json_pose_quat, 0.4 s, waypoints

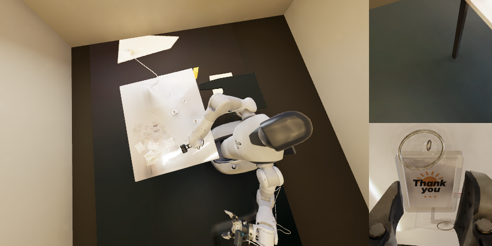R 407 -77 56, 0 0 -100, 25 -97 0, 42. L 351 449 322, 89 -36 -27, -37 -93 1, 126. Camera 505 16 1307, -4 -22 -97, -98 18 0
{"right": {"position": [0.407, -0.077, 0.056], "rotation": [0.000, 0.992, 0.126, 0.002], "gripper": 0.042}, "left": {"position": [0.351, 0.449, 0.322], "rotation": [0.117, 0.783, -0.148, 0.592], "gripper": 0.126}}

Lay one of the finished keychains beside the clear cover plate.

{"right": {"position": [0.379, -0.237, 0.057], "rotation": [0.001, 0.996, 0.085, 0.001], "gripper": 0.026}}
